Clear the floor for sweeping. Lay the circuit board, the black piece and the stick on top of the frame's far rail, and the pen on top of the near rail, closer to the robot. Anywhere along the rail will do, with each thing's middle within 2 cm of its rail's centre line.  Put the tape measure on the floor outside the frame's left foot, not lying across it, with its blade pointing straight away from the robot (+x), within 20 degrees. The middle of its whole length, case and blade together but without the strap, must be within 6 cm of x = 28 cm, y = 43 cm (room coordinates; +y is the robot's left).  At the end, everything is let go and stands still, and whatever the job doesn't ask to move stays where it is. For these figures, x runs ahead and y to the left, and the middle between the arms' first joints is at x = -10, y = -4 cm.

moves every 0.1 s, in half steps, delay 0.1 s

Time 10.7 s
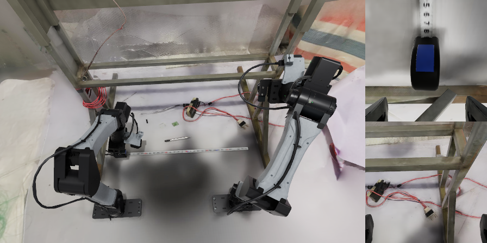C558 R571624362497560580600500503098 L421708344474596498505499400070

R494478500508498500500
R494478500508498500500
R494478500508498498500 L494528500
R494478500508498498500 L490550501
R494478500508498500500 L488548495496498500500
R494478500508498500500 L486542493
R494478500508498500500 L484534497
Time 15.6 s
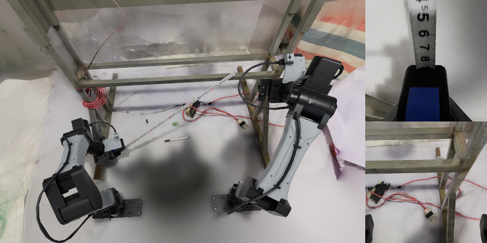C558 R571623362497559581600500504098 L415710337525595521538510408033

R496490500 L504450498535480452490
R496490500 L502448500537478454490
R498490500 L498448502538476458490
R498490500 L494446504540474458490
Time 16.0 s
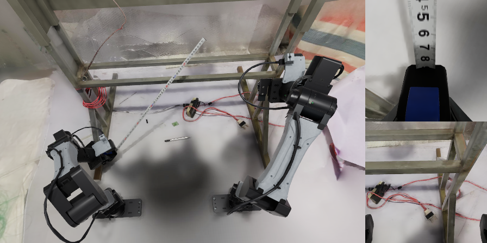C558 R570623362497559581600500504098 L413707334540585535553509416033

R498490500 L488448503538472460490
R498490500 L484448505538470460490
R498490500 L478448505538468462490
R498492500 L474448505538464464490
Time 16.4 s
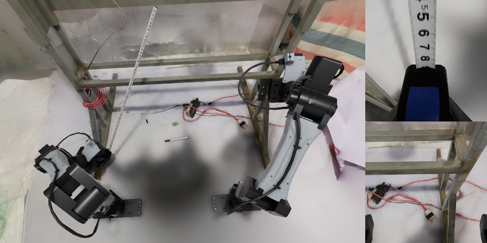C558 R570622362497558581600500504098 L410702332547571552569507428033

R500496500 L468448502538462468490
L462448502538460470490
L454448499536458474490
L446448497533456476490
